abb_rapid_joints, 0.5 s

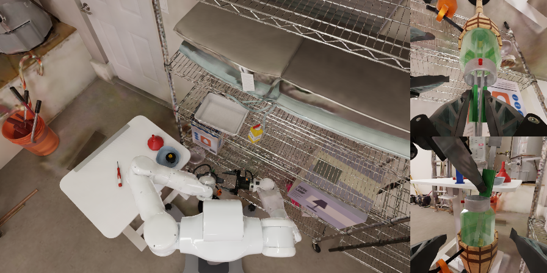R joints -84 -64 68 -62 21 -27 69, 358 -47 -61, 19 98 -12, 98 -19 0, 87. L joints 9 -61 31 -118 61 14 -64, 379 20 4, 58 -12 -80, 20 98 -1, 20. Camera -100 42 1297, 49 1 -87, 1 -100 -1
T_ROB_R: MoveAbsJ [-83.9,-64.3,68.4,-62.3,20.9,-27.0,68.8], vmax, fine, tool0;
T_ROB_R: g_MoveTo 87.3;
T_ROB_L: MoveAbsJ [9.5,-61.1,31.2,-117.7,61.4,13.5,-64.0], vmax, fine, tool0;
T_ROB_L: g_MoveTo 19.9;

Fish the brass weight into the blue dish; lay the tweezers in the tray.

T_ROB_R: g_MoveTo 87.6;
T_ROB_L: MoveAbsJ [11.4,-60.8,36.0,-121.5,72.9,22.1,-67.9], vmax, fine, tool0;
T_ROB_L: g_MoveTo 0.0;
